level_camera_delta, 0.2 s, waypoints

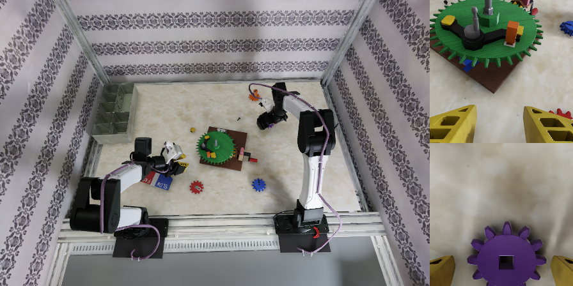R 251 942 656, -14 97 22, 87 1 49, 74. L -131 873 419, 83 46 30, 39 -9 -92, 36. Camera 957, -1 87 50, 100 1 0

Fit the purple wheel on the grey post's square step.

R501500502501501498501 L500500500500500500499
